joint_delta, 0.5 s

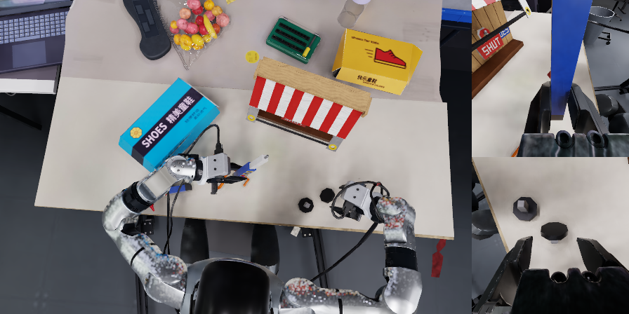R joints -47 -95 56 10 48 0 69, 258 -248 57, 16 56 -81, 96 -28 0, 57. L joints -50 60 -23 -22 -61 46 -45, 267 21 134, 14 -89 -42, -98 -17 4, 18. Camera 154 24 919, 19 3 -98, 17 -99 1

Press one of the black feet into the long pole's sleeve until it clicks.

R503508502518496488502501 L710472652472399363577485
